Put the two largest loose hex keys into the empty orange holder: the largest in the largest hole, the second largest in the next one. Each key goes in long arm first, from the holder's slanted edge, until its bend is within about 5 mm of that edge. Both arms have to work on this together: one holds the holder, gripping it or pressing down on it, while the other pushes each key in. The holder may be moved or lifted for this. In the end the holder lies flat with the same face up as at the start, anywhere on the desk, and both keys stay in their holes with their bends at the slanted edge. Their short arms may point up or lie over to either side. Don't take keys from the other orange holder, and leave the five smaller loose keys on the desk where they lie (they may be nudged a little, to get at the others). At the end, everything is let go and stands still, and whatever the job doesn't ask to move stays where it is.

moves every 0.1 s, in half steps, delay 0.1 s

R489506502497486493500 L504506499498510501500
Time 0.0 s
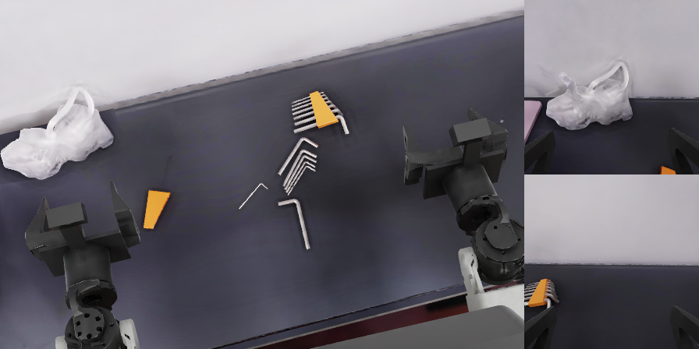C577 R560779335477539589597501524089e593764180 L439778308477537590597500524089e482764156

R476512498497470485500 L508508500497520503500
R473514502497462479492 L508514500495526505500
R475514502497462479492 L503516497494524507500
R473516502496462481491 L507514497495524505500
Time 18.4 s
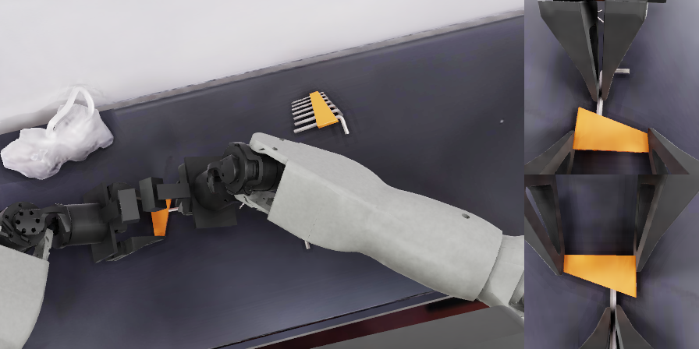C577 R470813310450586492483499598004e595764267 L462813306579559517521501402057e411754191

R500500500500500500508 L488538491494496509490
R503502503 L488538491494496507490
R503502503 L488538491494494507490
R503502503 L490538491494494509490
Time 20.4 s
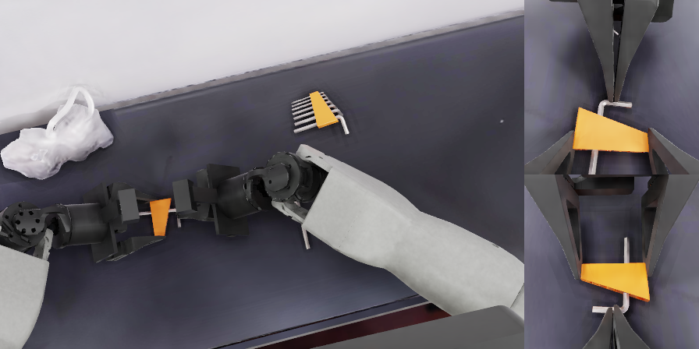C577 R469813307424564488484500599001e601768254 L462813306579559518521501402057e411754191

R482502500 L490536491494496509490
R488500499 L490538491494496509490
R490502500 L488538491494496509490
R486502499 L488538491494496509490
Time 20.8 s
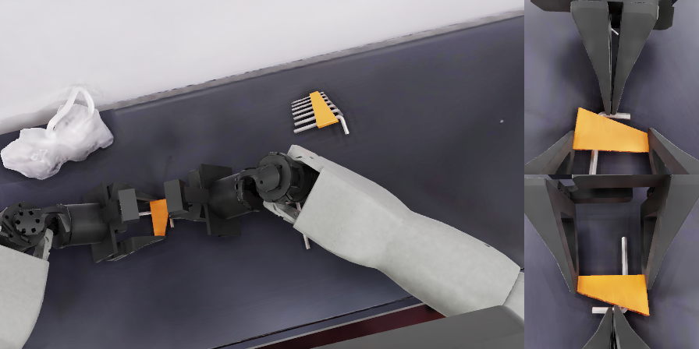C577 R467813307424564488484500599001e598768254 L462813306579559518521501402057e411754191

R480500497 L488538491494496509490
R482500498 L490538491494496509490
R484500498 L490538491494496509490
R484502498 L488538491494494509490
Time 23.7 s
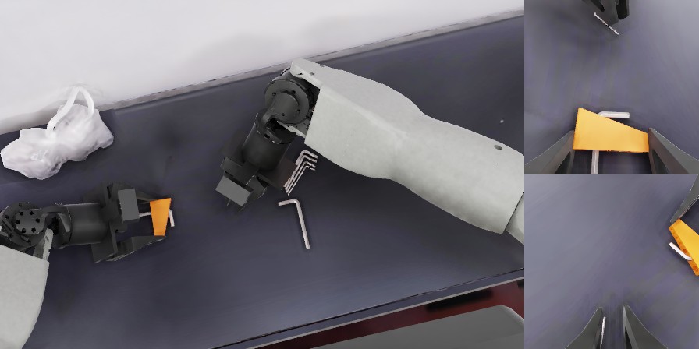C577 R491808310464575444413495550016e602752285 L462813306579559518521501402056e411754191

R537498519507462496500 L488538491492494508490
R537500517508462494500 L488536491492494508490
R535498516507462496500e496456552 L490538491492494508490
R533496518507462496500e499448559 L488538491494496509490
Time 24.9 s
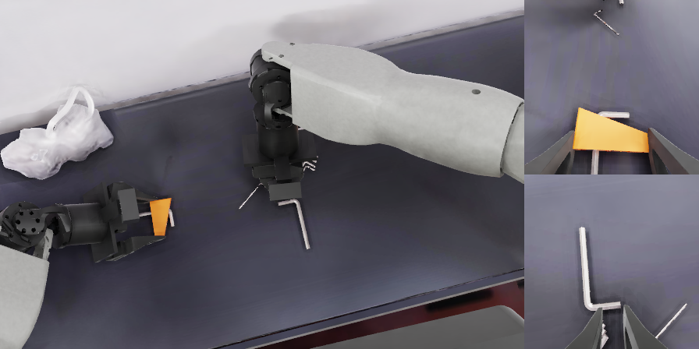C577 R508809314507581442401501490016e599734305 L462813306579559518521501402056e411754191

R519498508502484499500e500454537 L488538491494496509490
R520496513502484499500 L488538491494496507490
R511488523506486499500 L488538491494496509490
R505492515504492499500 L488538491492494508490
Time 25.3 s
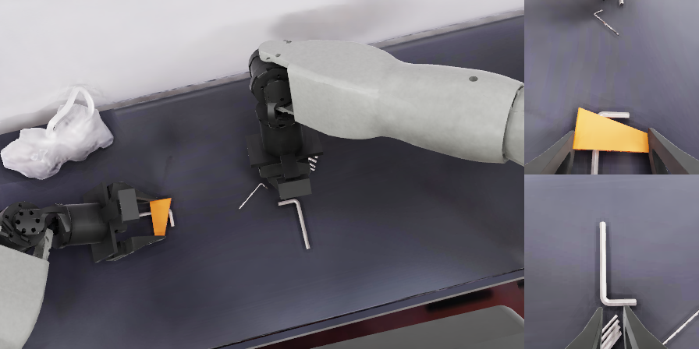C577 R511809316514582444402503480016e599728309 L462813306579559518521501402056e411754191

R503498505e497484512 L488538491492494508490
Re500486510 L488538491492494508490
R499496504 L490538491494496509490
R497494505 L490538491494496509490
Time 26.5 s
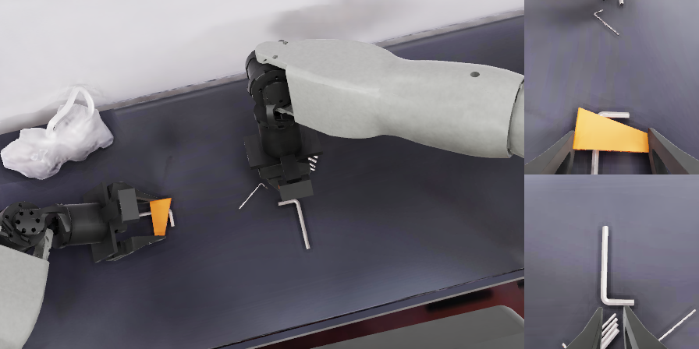C577 R511807313514583446403502478016e600726310 L462813306579559517521501402056e411754191

R516520475 L488538491494494507490
R517520473 L490538491494494507490
R512518474 L488538489494496509490
R508512483 L488538489494496509490
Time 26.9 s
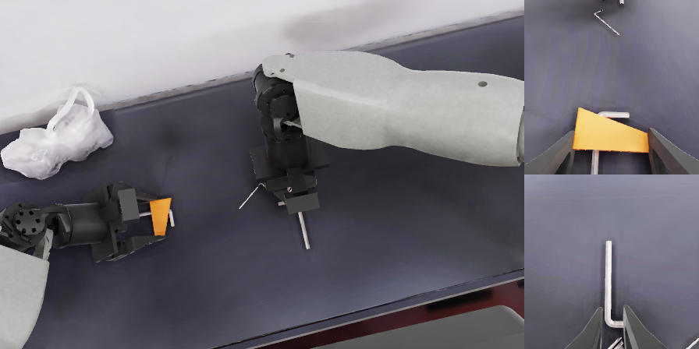C577 R513809309514582445402502478016e603727309 L462813306579559518521501402056e411754191

R508514494 L488538491494496509490
R507516497 L488538491494496507490
R507516497 L488538491494496509490
R505520495 L488538489492496508490
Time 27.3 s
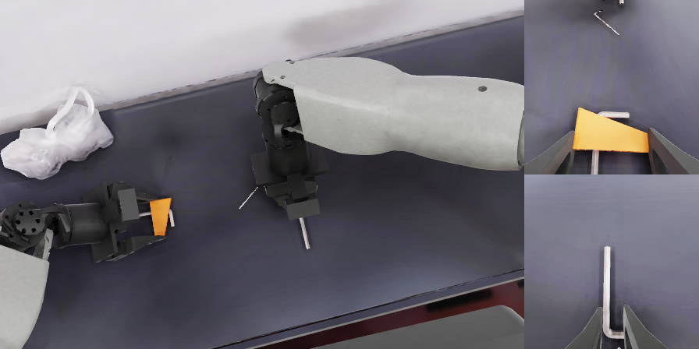C577 R513811308514582445402502479016e603728308 L462813306579559518521501402056e411754191

R505522495 L488538491492496508490
R503516495 L488538491492496508490
R503510495 L488538491494494509490
R503506497 L488538489494494509490
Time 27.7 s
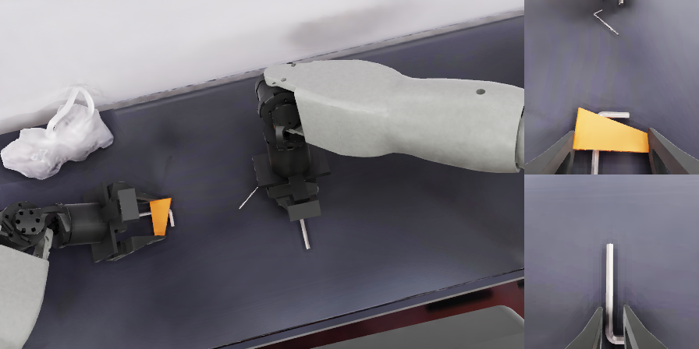C577 R514813308514582445402502479016e603729308 L462813306579559517521501402056e411754192

R503506497 L490538491494494509490
R503506497 L488538491492496508490
R503506497 L488538491492496508490
R503504497 L488538489492496508490
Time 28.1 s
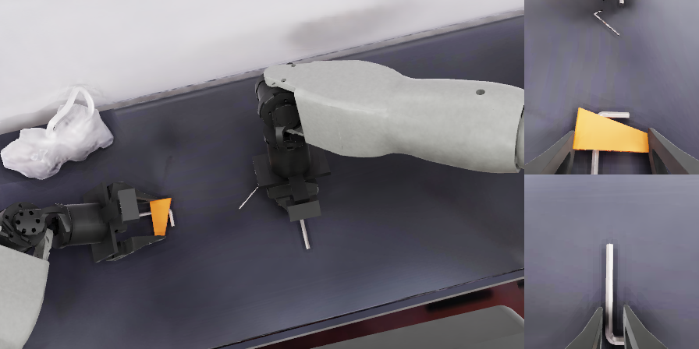C577 R514813308514582445402502479016e603729308 L462813306579559517521501402056e411754191

L488538491494494509490
L488538491494494507490
L488538489494496509490
R500504500 L488538491494496509490
R500506500 L488538491494494509490
R500506500 L488538489492496508490
R500506500 L488538489492496508490
R500504500 L488538491494496509490
R500506500 L488538491494494509490
R500506500 L488538489494496509490
R500506500 L488538491492496508490
R500506500 L488538491492496508490
R500506500 L490538489494496509490
R502506500 L490538489494494507490
R500506500 L488538491494494507490
R500506500502502500483 L488538489494494509490
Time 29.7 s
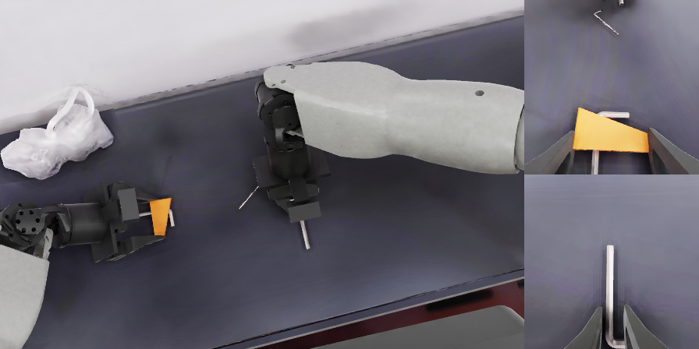C577 R514814308514582445402502478017e603729308 L462813306579559518521501402056e411754192

R502504500502502500483 L488538489492496508490
R497506497500502502493 L488538491492496508490
R497506497500502502495 L488538489494496509490
R497506497500502500495 L488538489494496509490
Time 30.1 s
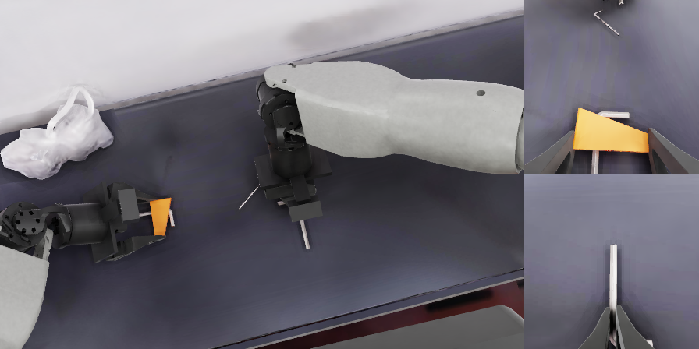C577 R515814308515582445402503479005e603729308 L462813306579559518521501402056e411754191

R497506497500502500495 L488538489494496509490
R497504497 L488538491494496509490
R497506497 L488538491494496509490
R497506497 L488538489494496509490
R497506497 L488538489494496509490
R497506497 L488538489492496508490
R497506497 L488538489492496508490
R497506497 L488538491494496509490
R497506497 L488538489494496509490
R497496497 L488538489494496509490
R497488497 L488538491494496509490
R483470502500510502495 L488538491494496509490
R471454510500518502495 L488538489494496509490
R470466516500530502495 L488538489492496508490
R470480522503536503495 L488536491494496509490
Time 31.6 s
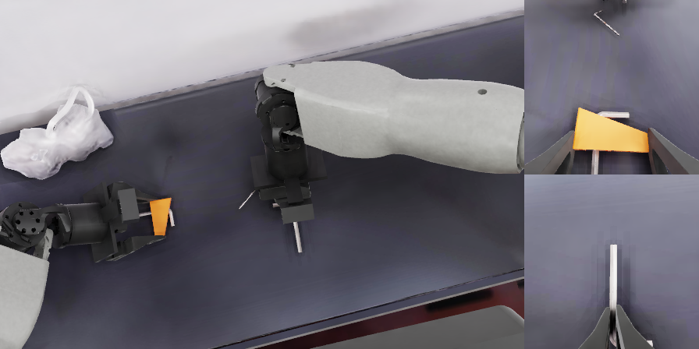C577 R510809308508582443401503490005e604729308 L462813306579559518521501402056e411754191

R479496518502540500495 L488538491494496509490
R483500512500540500495 L488538489492496508490
R482504506498540500495 L488538489494496509490
R480502508498540501495 L488538489494496509490
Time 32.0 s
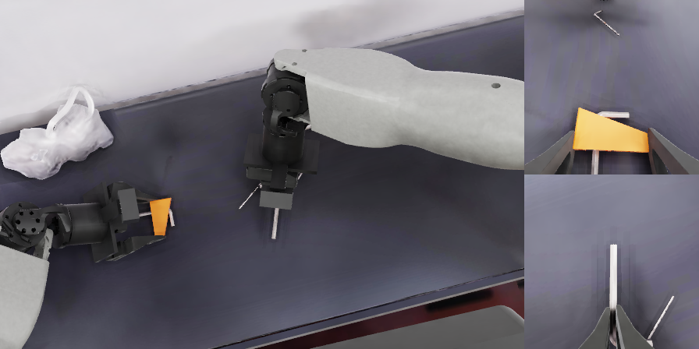C577 R506809311493583445401502515005e606729307 L462813306579559518521501402056e411754191

R477498509500538502495 L488538489494496509490
R479498510500538502495 L488538491494496509490
R479498510498540500495 L488538491492496508490
R480500508498540500495 L488538489494496509490
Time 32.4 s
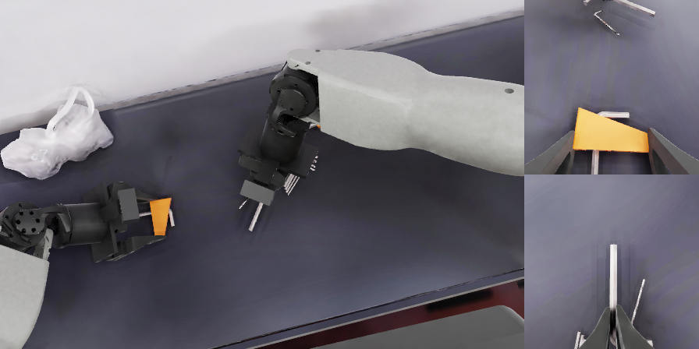C577 R501809314478583449409501541005e609731304 L462813306579559518521501402056e411754192

R480500508500538502495 L488538491494496509490
R478498507500538502495 L488538489494496509490
R480500508498540501495e517524471 L488538491494494509490
R480500508498540501495e516528469 L488538489494496509490
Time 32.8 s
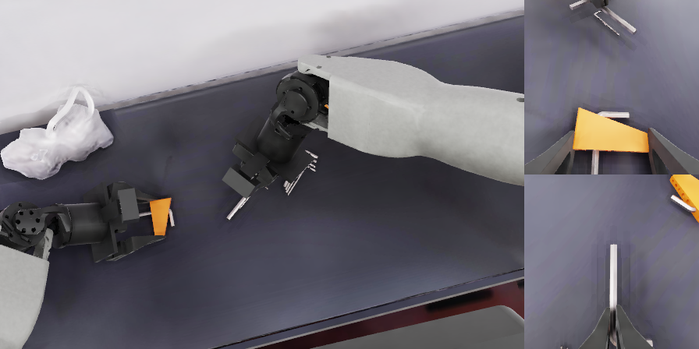C577 R496809317464583458424499565005e612734301 L462813306579559518521501402056e411754192

R481502504498538501495 L488538491494496509490
R481504502498538500495 L488538489494496509490
R481502504498538501495 L488538489494496509490
R478500507500538502495 L488538489494496509490
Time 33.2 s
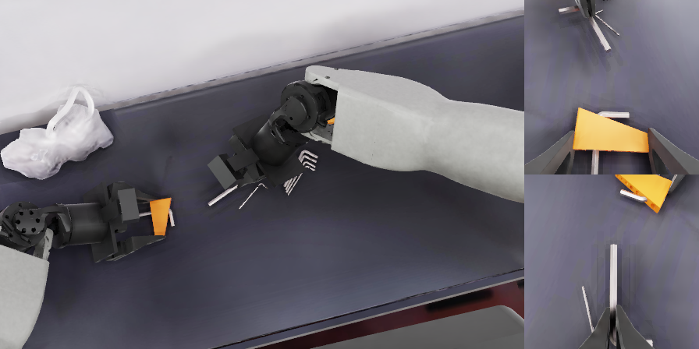C577 R490809319451582471447499585005e614739295 L462813306579559518521501402056e411754192

R478504499498522501495 L488538491494496509490
R476508490498506500495 L488538491494496509490
R474504490 L488538489494494509490
R474500496 L488538489494496509490
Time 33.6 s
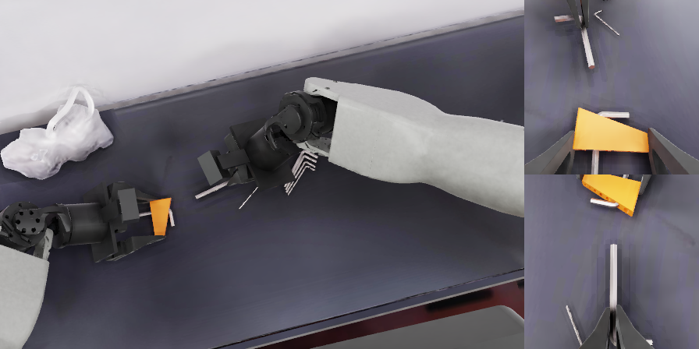C577 R486810319448582476456499590005e613742292 L462813306579559518521501402056e411754191

R482500498 L488538489494496509490
R487504501 L488538489492496508490
R485502501 L488538491492496508490
R486502499 L488538489492496508490
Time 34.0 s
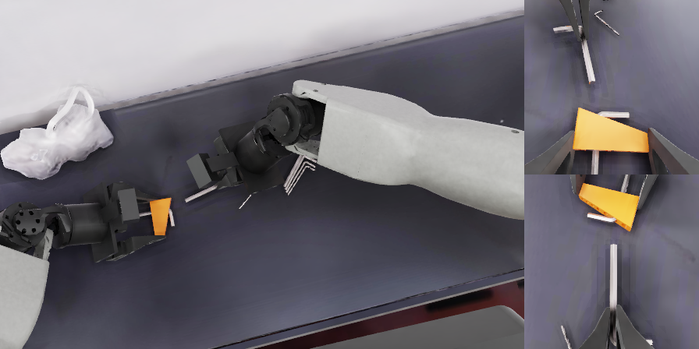C577 R484811318448582476456499590005e611743293 L462813306579559518521501402056e411754191

R488500499 L488538489494496509490
R489502502 L488538489494496509490
R493500503 L488538489494496509490
R496498501 L488538491494496509490
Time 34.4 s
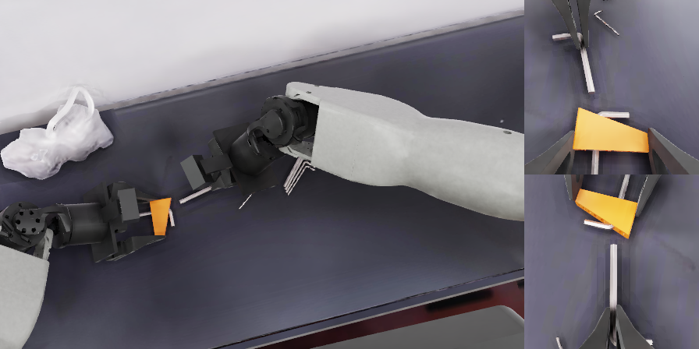C577 R482812318448582476456499590005e609743293 L462813306579559518521501402056e411754192

R498496501 L488538491494496509490
R498498501 L488538489494496509490
L488538489494496509490
L488538489494496509490
L488538489494496509490
L488538491494496509490
R494500501 L488538491494496509490
R487502501 L488536489494496509490
R484504500 L488538489492496508490
R484504500 L488538489494496509490
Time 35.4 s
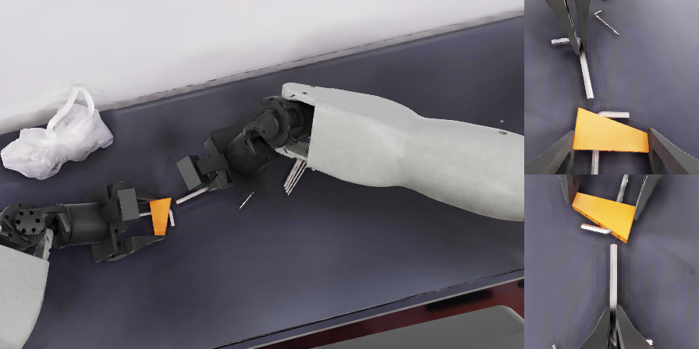C577 R480812318448582476456499590005e607744293 L462813306579559518521501402056e411754192

R487502501 L488538491494496509490
R491502502 L488538489494496509490
R493500503 L488538489494496509490
R493500503 L488538491494496509490
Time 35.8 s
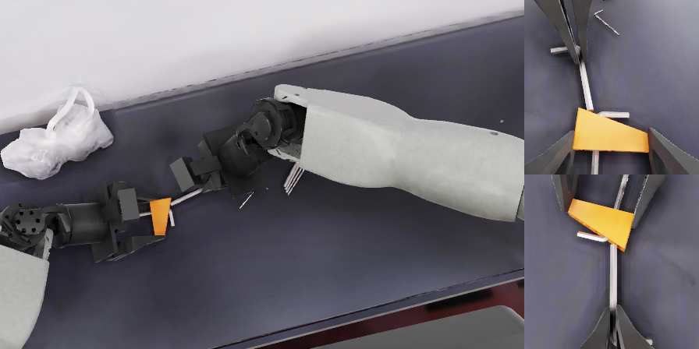C577 R478813317448582475456499590005e605745293 L462813306579559518521501402056e411754192

R493502503 L488538489494496509490
R495496505 L488538489494496509490
R493490504 L488538489494496509490
R492490508 L488538491494496509490
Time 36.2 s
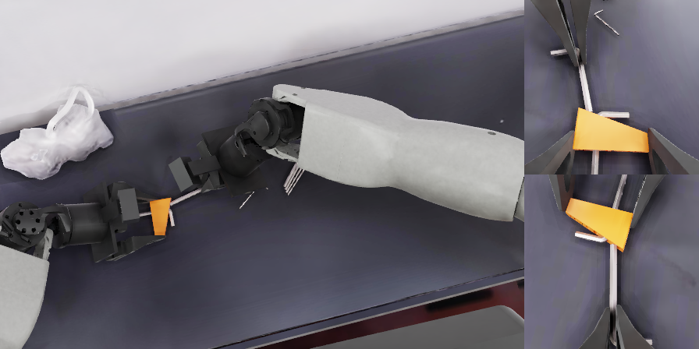C577 R478814318449582475456500590005e605745293 L462813306579559518521501402056e411754192

R491492512 L488538491494496509490
R494494509500512502496 L488538489494496509490
R495496505501526502496 L488538489494496509490
R496498499501532502496 L488538489494496509490
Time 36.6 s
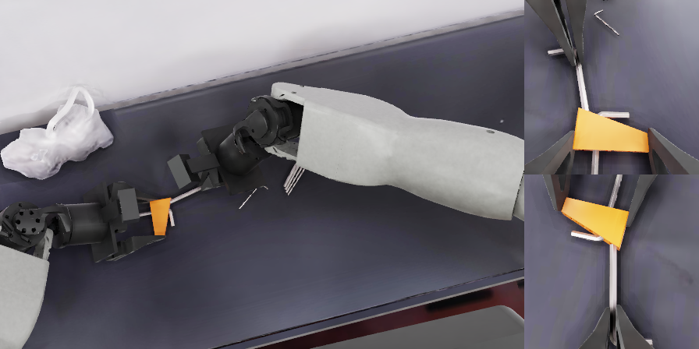C577 R478813319449583477460500592005e605745292 L462813307578559519522501402056e411754192

R501500488501530502495 L490538483492498506490
R504500493500520502495 L490536483492498506490
R504500493500514502495 L490536483492498506490
R500500492500514502495 L490538483492498506490
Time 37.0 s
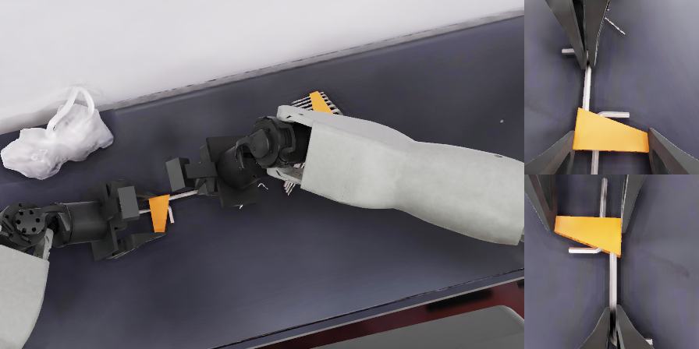C577 R477813317444582487477499597005e607750286 L462813307578559520523502403056e411754192

R496500491500510500495 L490538483492498506490
R492500490 L490536483492498508490
R494498492 L490536483492498508490
R489498493 L490536483492498506490
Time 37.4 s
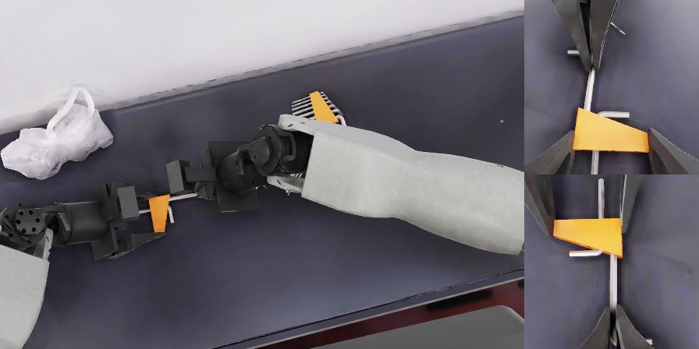C577 R476814315444582490482499598005e607751284 L462813307578559520523502403056e411754192

R485498492 L491536484492498506490
R483498492 L490538483492498506490
R481500492 L490536483492498508490
R481500494 L490536483492498508490
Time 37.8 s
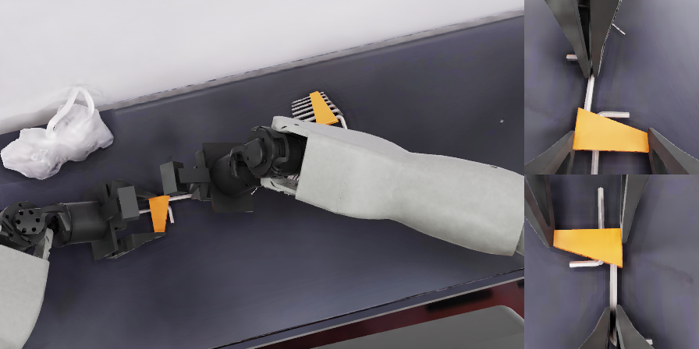C577 R474813315444582491482499598005e606752284 L462813307578559520523502403056e411754192

R487498495 L490536483492498506490
R493498494 L490538483492498506490
L490538483492498506490
L490536483492498508490
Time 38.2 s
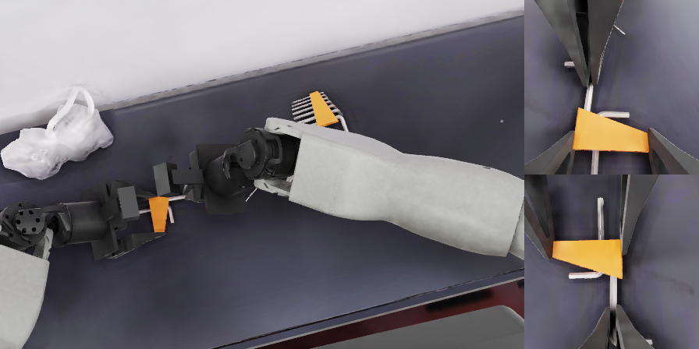C577 R472813315444582491482499598005e604752284 L462813307578559520523502403056e411754192

L491536484492498506490
L490538483492498506490
L490536483492498506490
L490536483492498508490
L491536484492498506490
R500500498500500500514 L490538483492498506490
R500500500500500500509 L490538483492498508490
R500500500500500500507 L490536483492498508490
L490536483492498506490
L490538483492498506490
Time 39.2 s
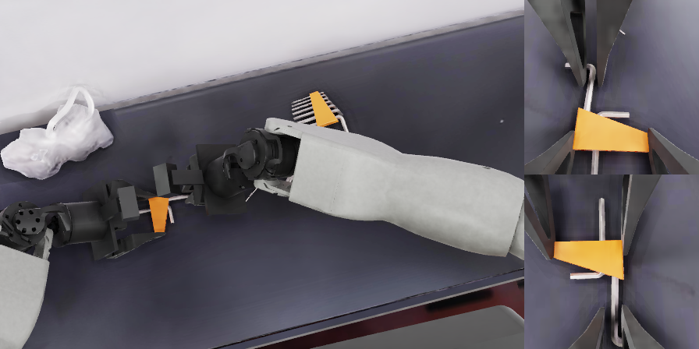C577 R472813314444582491482499598013e605752283 L462813307578559520523502403056e411754192

L490538483492498508490
R500490500498500508500 L491536484492498506490
R502480500496500516500 L490538483492498506490
R519482508495498521494 L490538483492498508490
R541494520495500523494 L490536483492498508490
R548512524494500525500 L490536483492498506490
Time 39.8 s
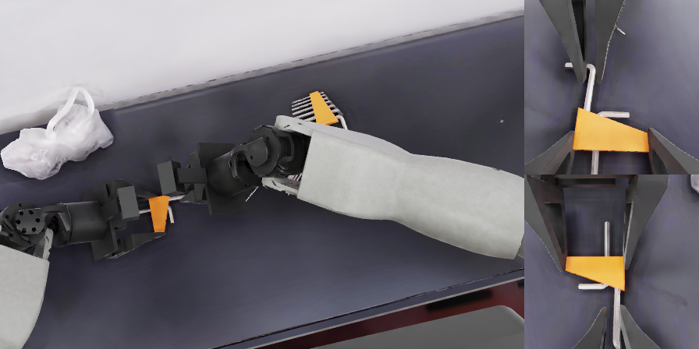C577 R471808314434574487480498598007e607752282 L462813307578559520523502403056e411754192

R548528522494500525500 L490536483492498506490
R533534510495500513500 L490538483492498508490
R518532500 L491536484492498508490
R487516495 L490536483492498506490
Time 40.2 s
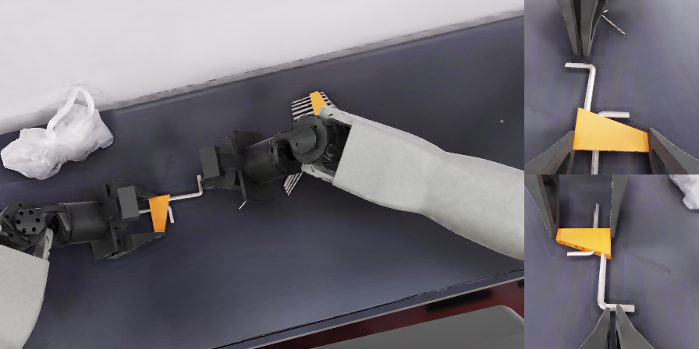C577 R480813319425564486480499598005e613753278 L462813307578559520523502403056e411754192

R463504491 L490538483492498506490
R449498488 L490538483492498506490
R455498491 L490536483492498506490
R469498499 L491536484492498506490
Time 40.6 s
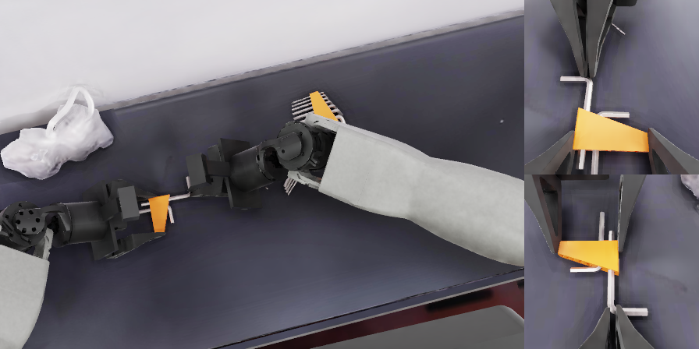C577 R473813315424563484479500598005e610754278 L462813307578559520523502403056e411754192

R477500503 L491538484492498508490
R481502504 L490536483492498508490
R483504502 L490536483492498506490
R484504500 L490538483492498506490
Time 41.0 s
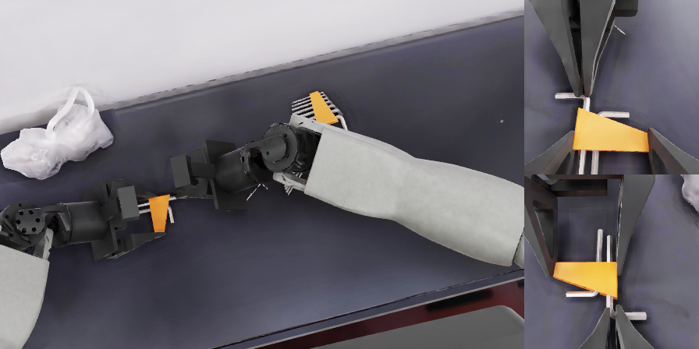C577 R468812315424563484479500598005e606755278 L462813307578559520523502403056e411754192

R491504502 L490536483492498506490
R491504502 L490536483492498508490
R489504504 L490536483492498508490
R485504503 L490536483492498506490
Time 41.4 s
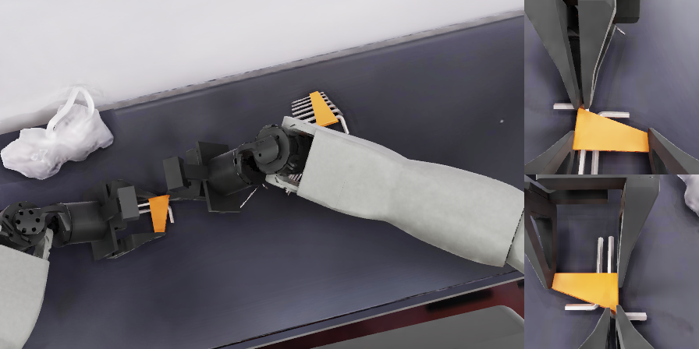C577 R466812314424563484479500598005e604756278 L462813307578559520523502403056e411754192

R487504503 L490536483492498506490
R489504504 L490538483492498506490
R489504504 L490536483492498506490
R489504504e490508491 L490536483492498506490
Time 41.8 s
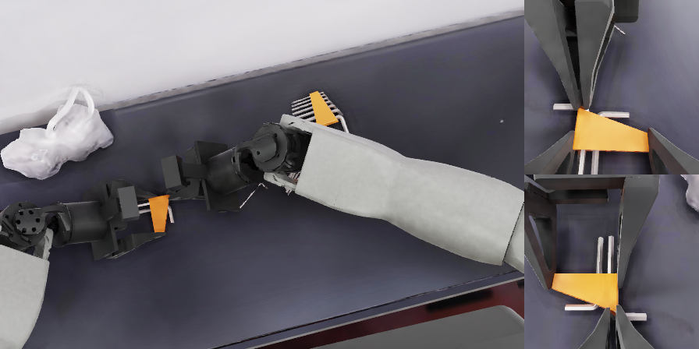C577 R466812314425564483479501598005e603756279 L462813307578559520523502403056e411754192

R489504504 L491536484492498506490
R489504502 L490536483492498506490
R489502504 L490538483492498506490
R489502504 L490538483492498508490
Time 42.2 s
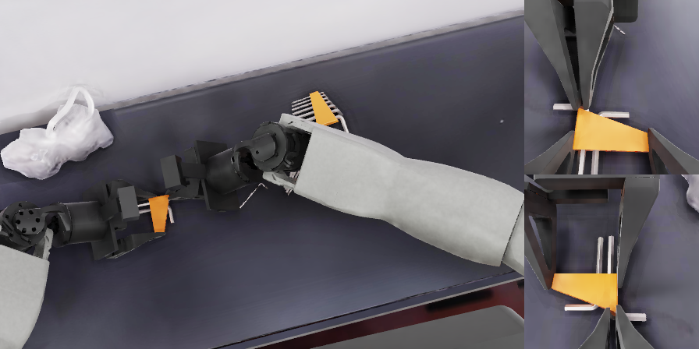C577 R466812314425564483478501598005e603756278 L462813307578559520523502403056e411754192

R503494507 L493528488493500504521
R518488510 L496518491495500503521
R536476513502502499522 L497510497498498501517
R551468512500502498522 L498504510502494500500
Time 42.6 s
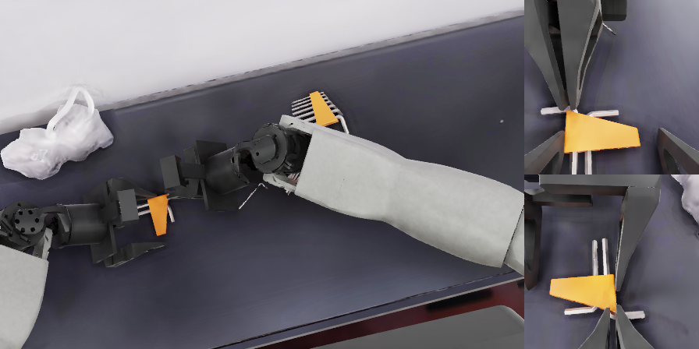C577 R467810314424564484479499598013e606755278 L462813305579559516520500402074e411754191

R557460519500502498532 L498490510
R556454517500502498520 L498476510
R547458511500500498530 L494456509
R538458511500500500520 L491440510
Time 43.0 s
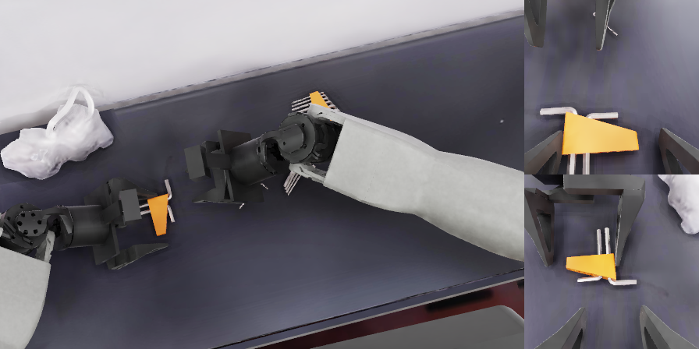C577 R476802317425564485479499598050e614752279 L463812304578560517522499403076e411753190

R525474508500502500521 L489444514
R515486508500502500511 L488458516
R509494504500500498507 L495468513
R507494504 L497470512
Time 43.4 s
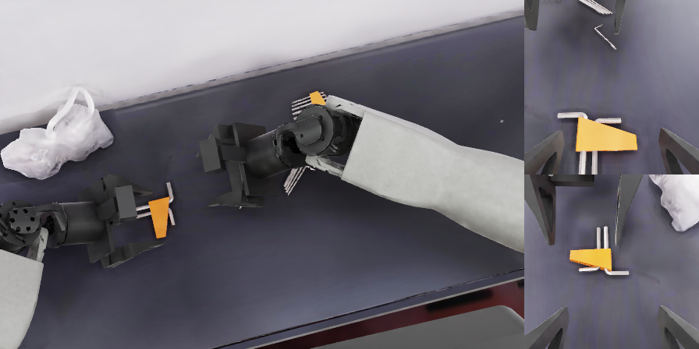C577 R480798317425564485480499598070e618750279 L462806305578560517522499403076e409752189

R505492503 L495468513
R506494508 L495472513
R505498505 L492478515
R503498505e501504494 L495484513
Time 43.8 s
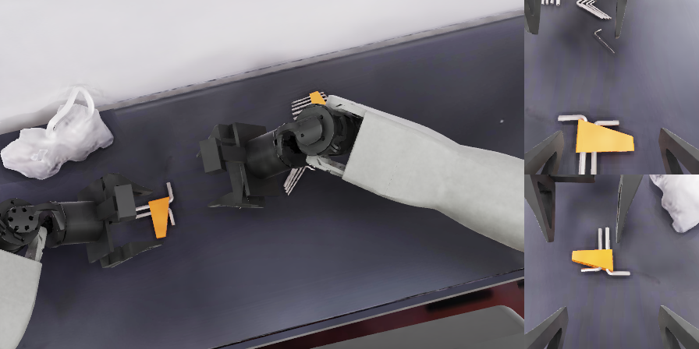C577 R480798317425564485479499598071e618750279 L462804305578560517522499402076e408751189

R503498505 L497484514
R503498505 L497484514
R500504498 L497484514
R501504496 L498488510
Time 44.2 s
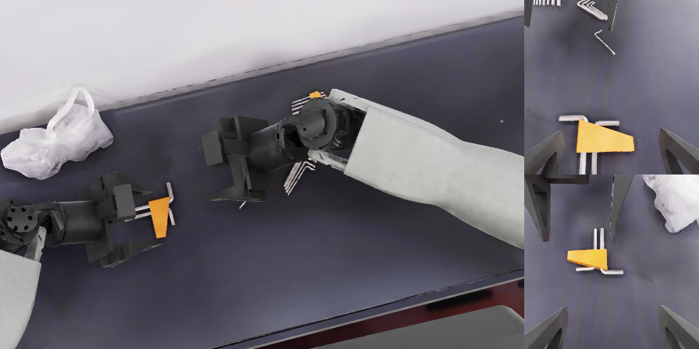C577 R480796319425564485480499598071e618750279 L462803305578560518522499403076e408751189

L499492506
L499496504
L498498501
hold
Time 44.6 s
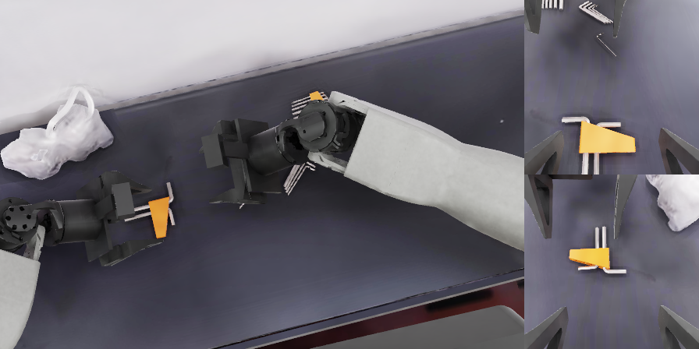C577 R481797318425564485480499598071e618750279 L462802305578560518523500403076e408751189

hold
hold
hold
hold
hold
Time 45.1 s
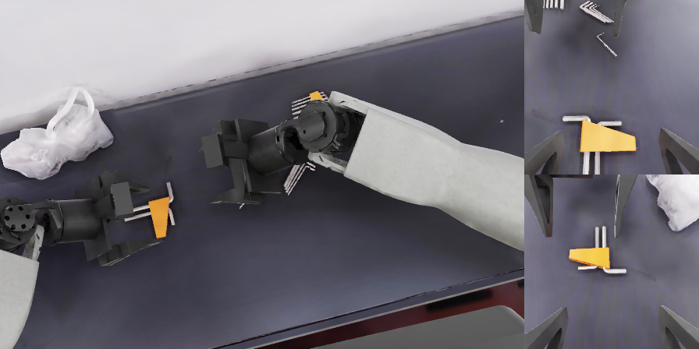C577 R481797318425564485480499598071e618750279 L461802305578560518523500403076e408751189

hold
hold
hold
hold
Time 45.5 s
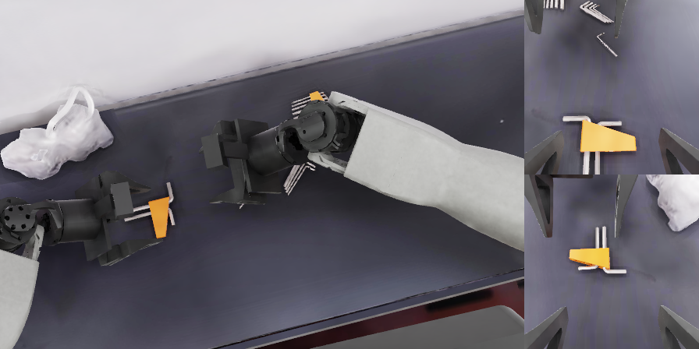C577 R481797318425564485480499598071e618750279 L461802305578560518523500403076e408751189

hold
hold
hold
hold
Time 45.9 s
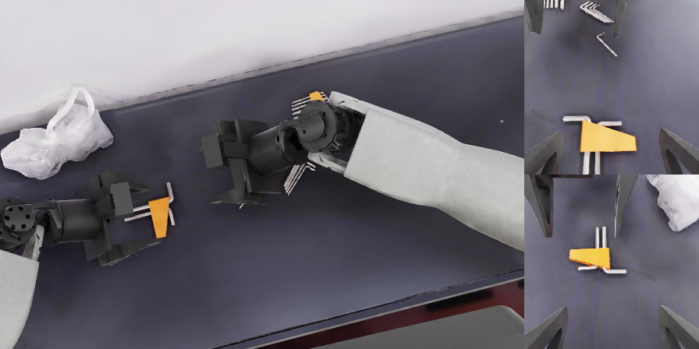C577 R481797318425564485480499598071e618750279 L461802305578560518523500403076e408751189

done
